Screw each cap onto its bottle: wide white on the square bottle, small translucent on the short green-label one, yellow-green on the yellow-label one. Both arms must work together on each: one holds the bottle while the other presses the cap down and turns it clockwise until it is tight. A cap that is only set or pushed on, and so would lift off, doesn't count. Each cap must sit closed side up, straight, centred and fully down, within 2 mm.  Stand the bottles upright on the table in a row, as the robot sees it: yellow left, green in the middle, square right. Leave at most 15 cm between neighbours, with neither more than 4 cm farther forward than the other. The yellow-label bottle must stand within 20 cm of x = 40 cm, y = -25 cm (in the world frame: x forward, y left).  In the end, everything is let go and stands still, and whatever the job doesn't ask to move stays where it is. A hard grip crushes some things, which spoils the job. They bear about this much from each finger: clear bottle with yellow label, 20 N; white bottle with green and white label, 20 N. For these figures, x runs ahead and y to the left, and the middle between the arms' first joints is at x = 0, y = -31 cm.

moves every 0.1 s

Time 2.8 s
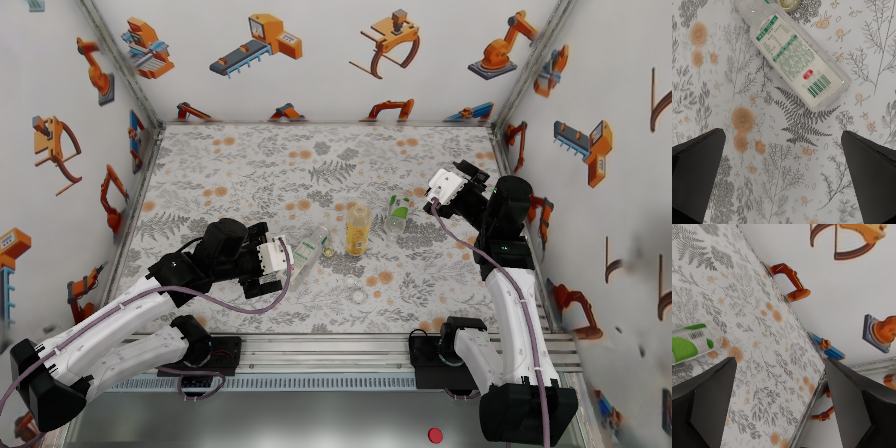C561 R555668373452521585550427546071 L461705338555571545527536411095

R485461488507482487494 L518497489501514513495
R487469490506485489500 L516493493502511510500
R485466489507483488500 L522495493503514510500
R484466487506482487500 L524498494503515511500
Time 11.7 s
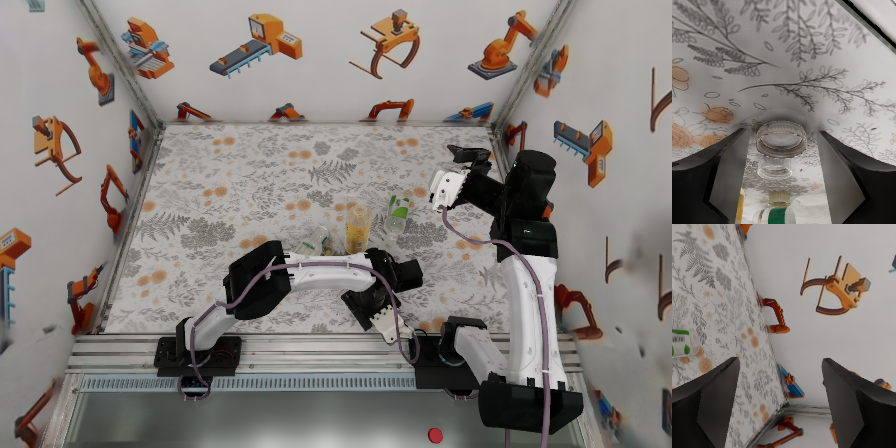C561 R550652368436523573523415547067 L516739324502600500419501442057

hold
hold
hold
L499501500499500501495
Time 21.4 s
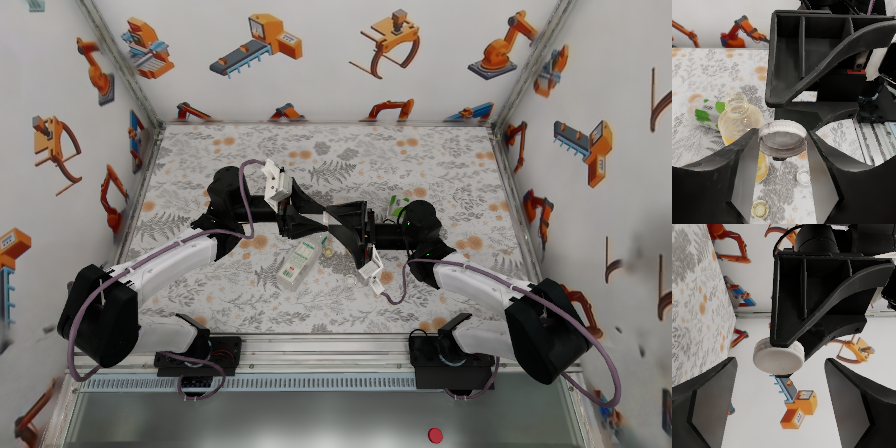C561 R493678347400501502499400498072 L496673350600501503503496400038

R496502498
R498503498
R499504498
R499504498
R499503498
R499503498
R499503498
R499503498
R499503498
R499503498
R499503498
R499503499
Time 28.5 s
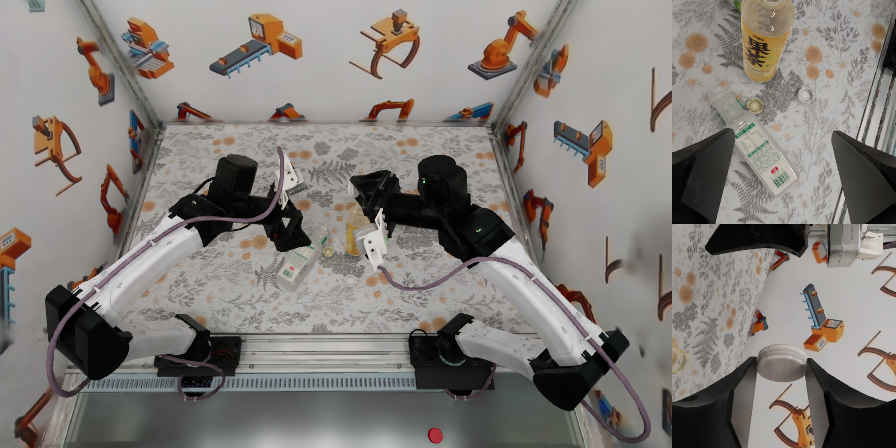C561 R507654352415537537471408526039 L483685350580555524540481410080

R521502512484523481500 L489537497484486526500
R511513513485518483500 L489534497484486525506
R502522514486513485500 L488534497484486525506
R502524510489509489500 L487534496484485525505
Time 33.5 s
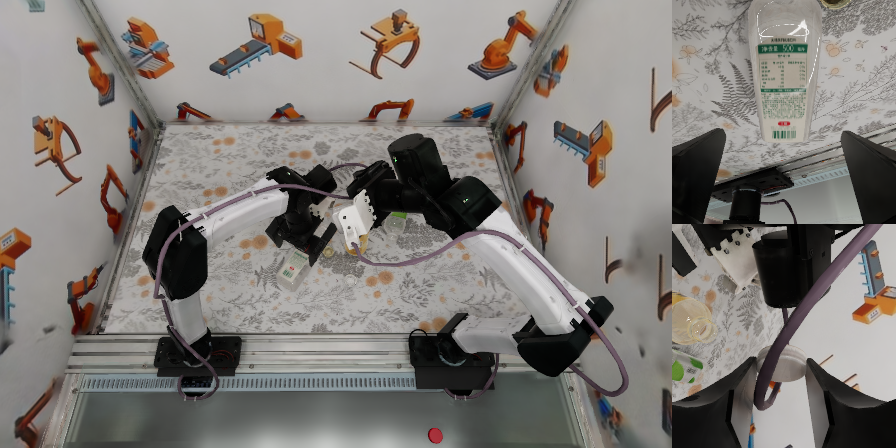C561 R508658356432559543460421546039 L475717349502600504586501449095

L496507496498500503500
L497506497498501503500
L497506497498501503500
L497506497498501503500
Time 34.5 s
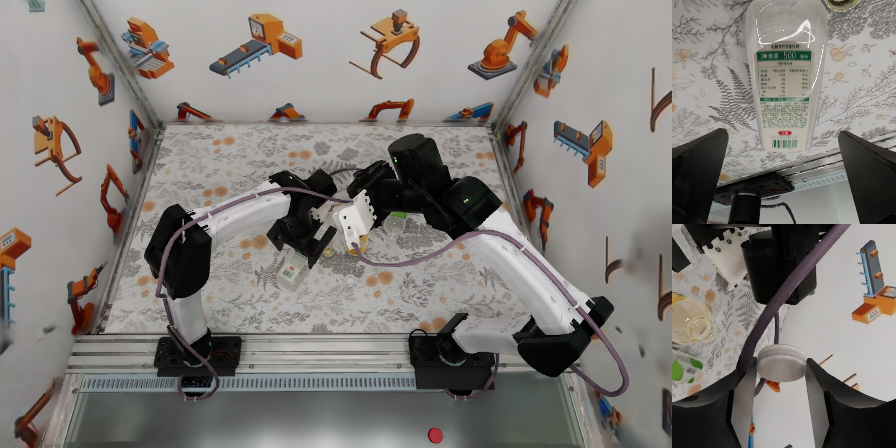C561 R509657356432559543460421546039 L474722348500600503586501449091

L501529498499501502492
L503524500500500500495
L503523501501500500495
L502520500
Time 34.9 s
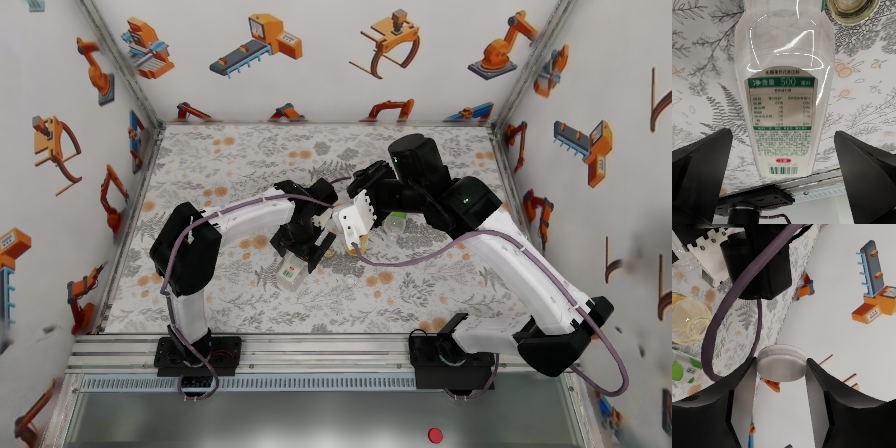C561 R509657356432559543460421546039 L474729348500600503586501449084

L502517500500500501495
L501515500500500501492
L500515499499501501492
L498515498499501501495
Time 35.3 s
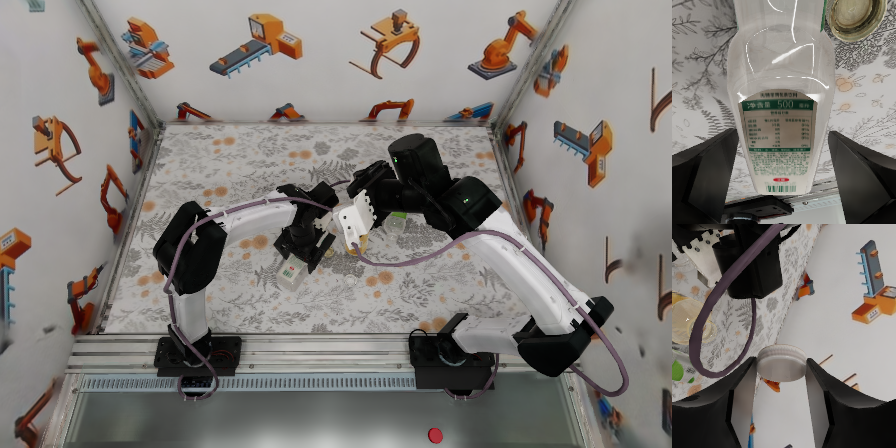C561 R509657356432559543460421546039 L475732348501600503586501449074

L498515498
L498514498
L499511498
L498508498
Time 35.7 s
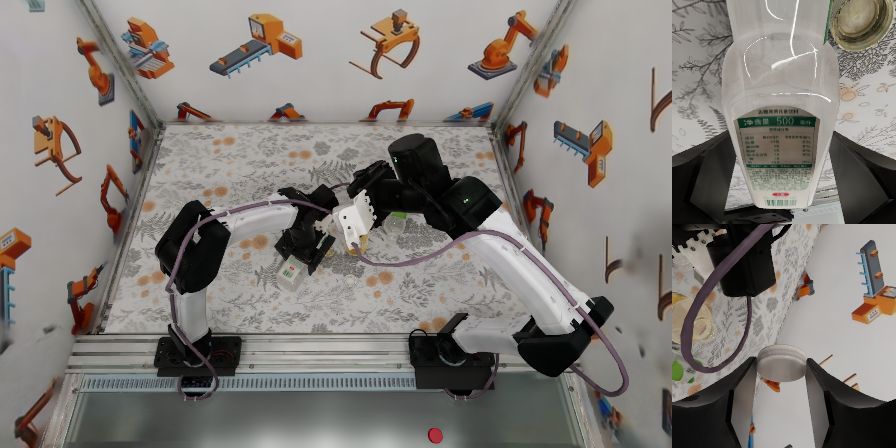C561 R509657356432559543460421546039 L475734348501600504586501450073

L498506498
L497505497
L497505497
L497505497
L497505497
L497505497
L497505497
L497505497
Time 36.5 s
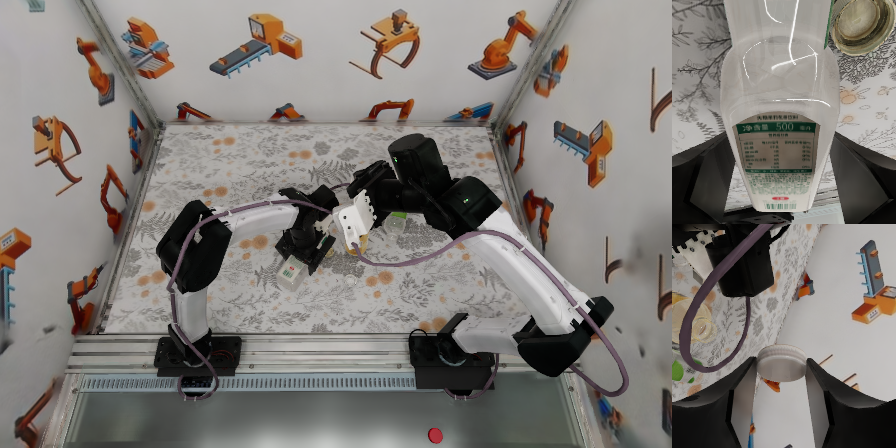C561 R509657356432559543460421546039 L475735348501600503586501450073

L497503497
L498502497
L498502498
L499501498
L499501498
L499501499
L499501498
L499501498
L499501498
L499501498
L499501498
L499501499
L499501499
L499501499
L499501499
L499501499499500501495
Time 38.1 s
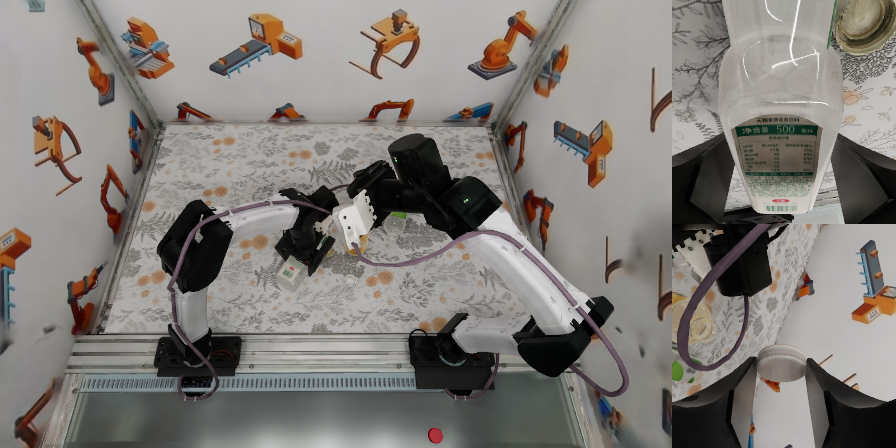C561 R509657356432559543460421546039 L475736348500600503586501449072

L499501499499500501495
L499500499500500501494
L499499499500500500494
L499498499500500500494
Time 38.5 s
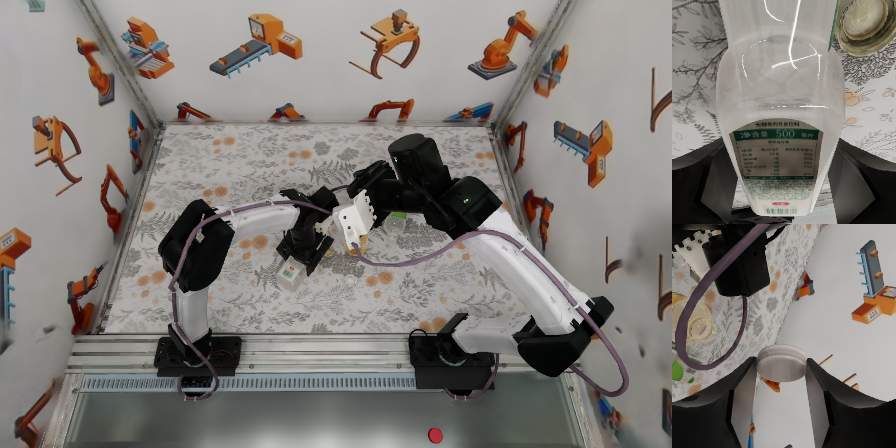C561 R509657356432559543460421546039 L475736348499600502586502449063

L499498500500500500494
L500498500500500500494
L500498500500500500494
L500498500500500500494
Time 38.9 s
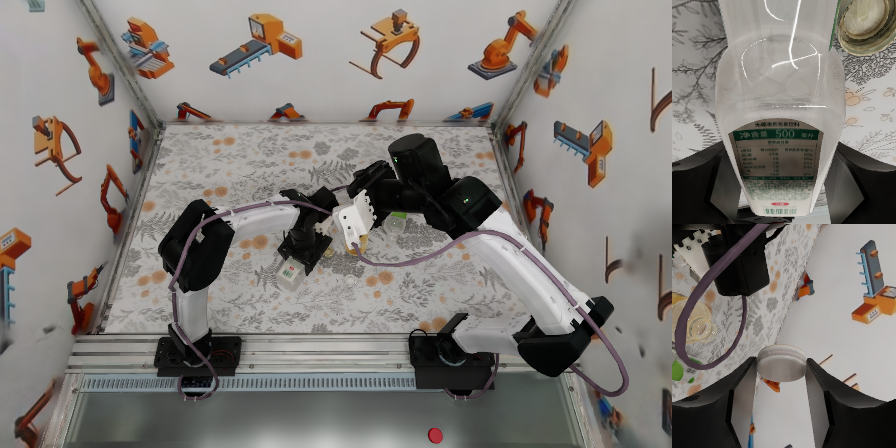C561 R509657356432559543460421546039 L475736348499600502586502449056

L500498500500500500494
L500498500500500500495
L500498500500500500495
L500498500500500500507
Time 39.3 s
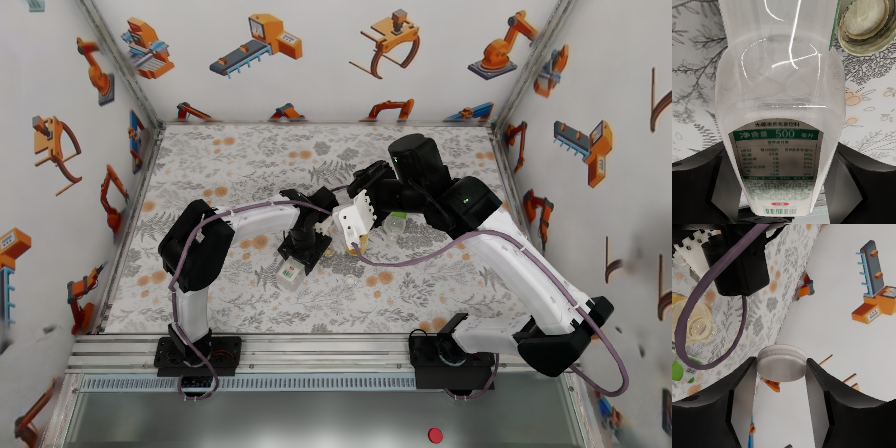C561 R509657356432559543460421546039 L475736348499600502586502449055

hold
hold
hold
hold
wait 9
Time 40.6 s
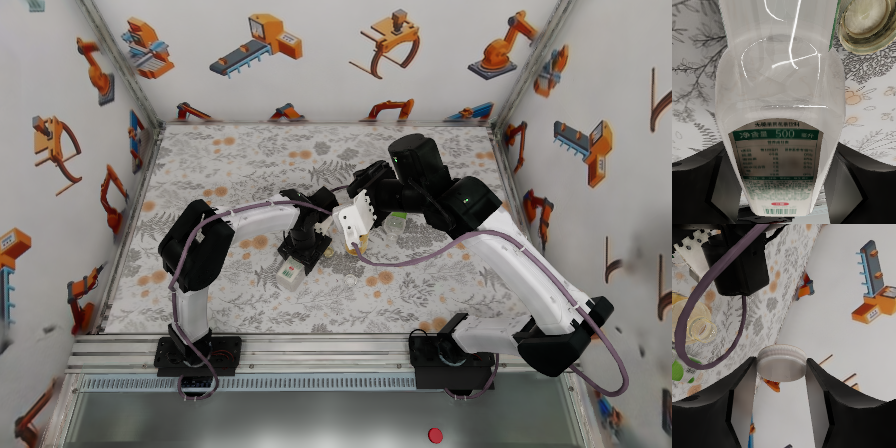C561 R508657356432559543460421546039 L475736347499600502586502449055

hold
hold
L501499501
L501499502
L501499502
L501499501
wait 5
L501484503502501498500
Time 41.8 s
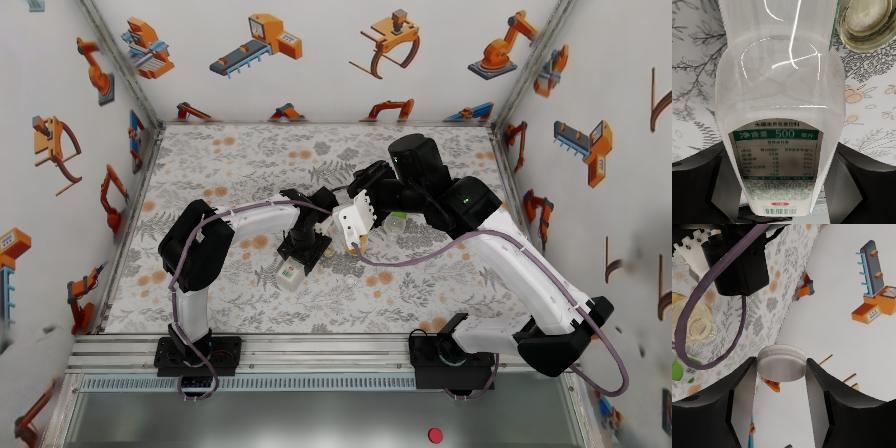C561 R508657356432559543460421546039 L475736347499600502586502449055

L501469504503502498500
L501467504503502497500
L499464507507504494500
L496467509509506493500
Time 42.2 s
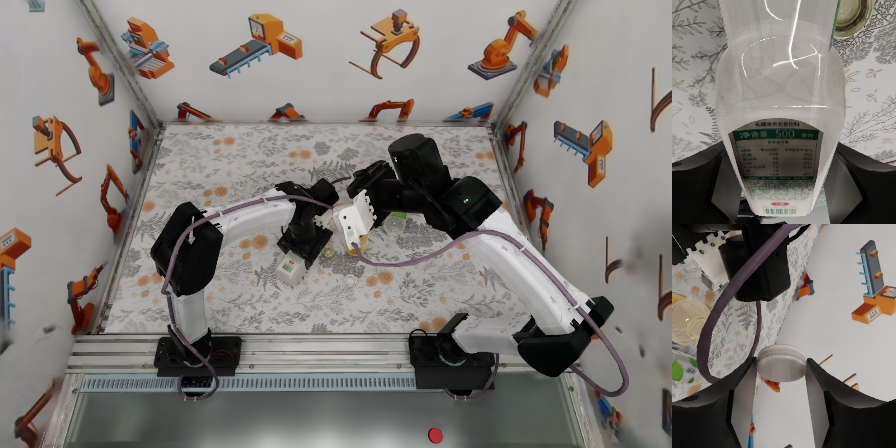C561 R508657356432559543460421546039 L476728349503600506585501447055

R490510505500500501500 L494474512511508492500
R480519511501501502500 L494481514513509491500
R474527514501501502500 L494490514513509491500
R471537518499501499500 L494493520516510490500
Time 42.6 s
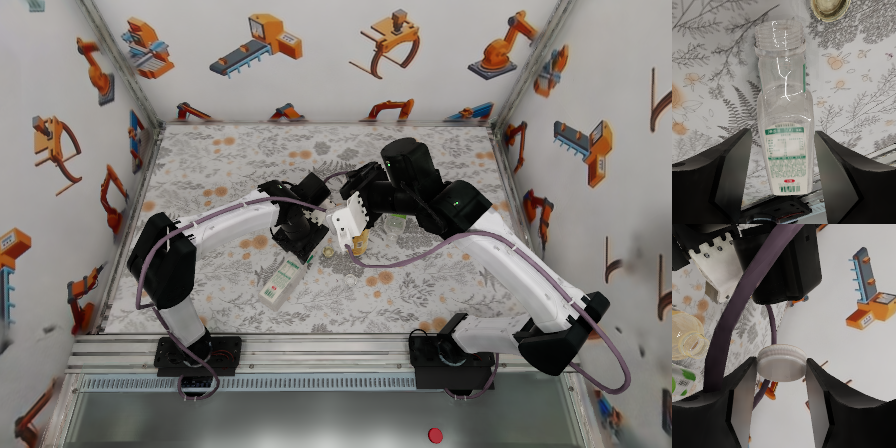C561 R504660358430556543462419544039 L474721350511598514580500440052

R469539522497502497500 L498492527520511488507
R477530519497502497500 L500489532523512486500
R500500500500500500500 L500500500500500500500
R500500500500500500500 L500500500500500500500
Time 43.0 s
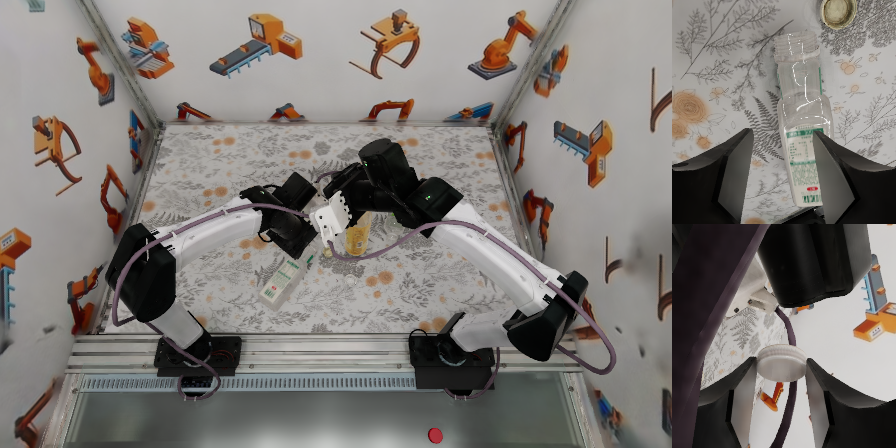C561 R498665361430558542460420545039 L472719353518596523575502434049

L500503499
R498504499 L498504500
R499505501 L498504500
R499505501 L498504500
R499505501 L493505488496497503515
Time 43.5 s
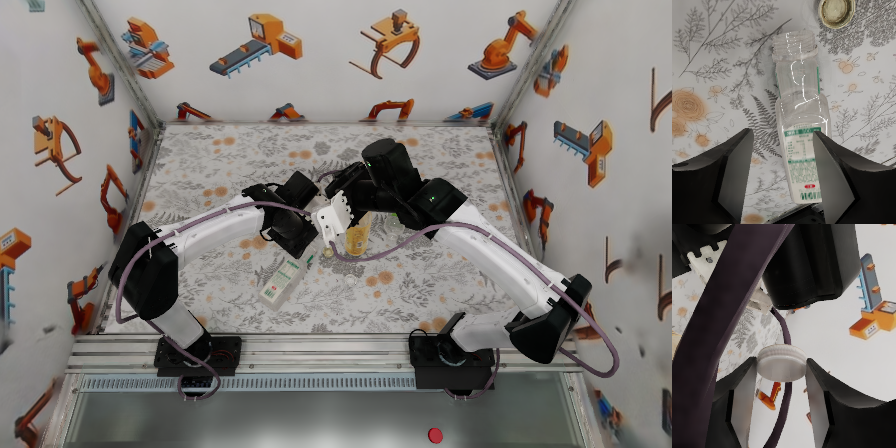C561 R498664361430557542461419544039 L473718353518596523575502434053

R499505501 L488505476492494506515
R499505501 L485505468489493509524
R499505501 L484504467488492509516
R499505501 L484503471490492508508
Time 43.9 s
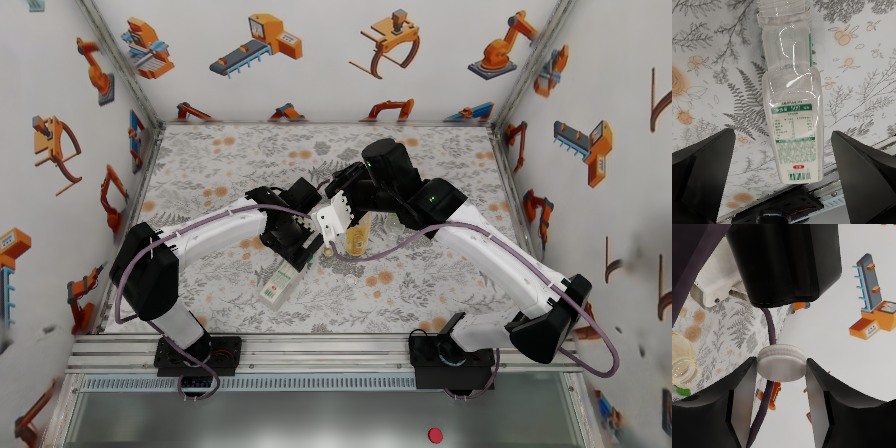C561 R498664361430557542461419544039 L470719345510598514578501437080

R499505501 L487502480493494506500
R499504501 L489501482494495505516
R500503500 L490501484495495505516
L491501484495495504508
